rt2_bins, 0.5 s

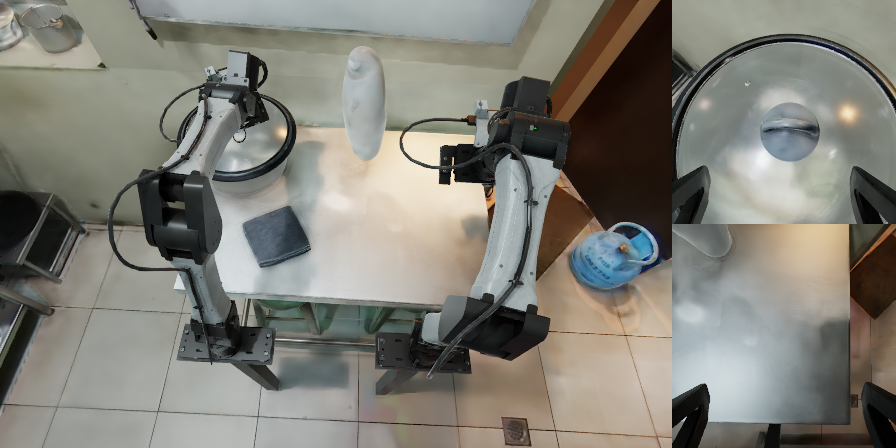R 277 -263 307, 46 1 -89, 0 -100 -1, 98. L 480 244 218, 57 36 -74, 52 -86 -1, 90. Camera -169 -19 877, 49 1 -87, 4 -100 2

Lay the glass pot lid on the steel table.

0 128 128 128 128 128 128 0 129 129 127 129 128 129 26
